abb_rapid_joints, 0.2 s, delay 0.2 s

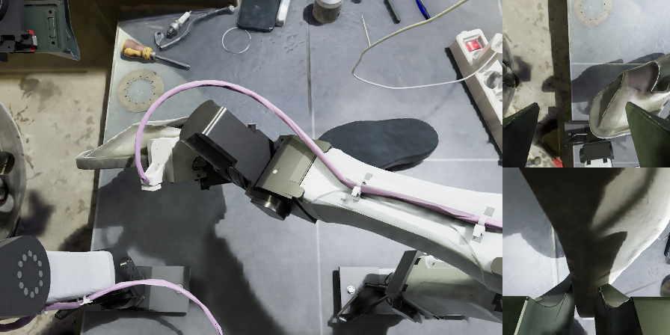R joints 60 84 50 -17 8 -42, 224 57 105, 44 47 -76, 86 1 51, 14. L joints 11 86 109 -88 5 9, 274 271 309, 44 0 -90, 1 -100 0, 87. Camera 1 -3 714, 29 4 -96, 1 -100 -4
T_ROB_R: MoveAbsJ [59.7,83.8,50.1,-16.7,8.3,-41.7], vmax, fine, tool0;
T_ROB_R: g_MoveTo 14.0;
T_ROB_L: MoveAbsJ [10.8,86.0,109.3,-87.6,4.6,8.8], vmax, fine, tool0;
T_ROB_L: g_MoveTo 87.0;

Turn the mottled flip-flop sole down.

T_ROB_R: MoveAbsJ [64.8,85.7,40.8,-0.3,26.3,-56.8], vmax, fine, tool0;
T_ROB_R: g_MoveTo 0.0;
